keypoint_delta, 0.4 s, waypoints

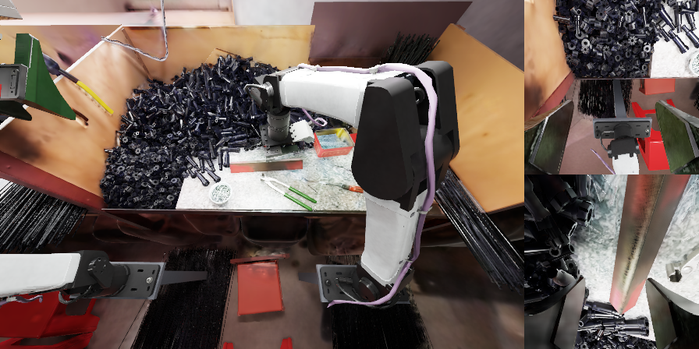R 16 441 362, 7 99 16, 15 14 -98, 63. L -407 196 257, 3 89 46, 100 -2 -3, 87. Camera 505, -1 86 52, 100 1 0

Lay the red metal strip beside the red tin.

R501519498533507483517493471 L500500500
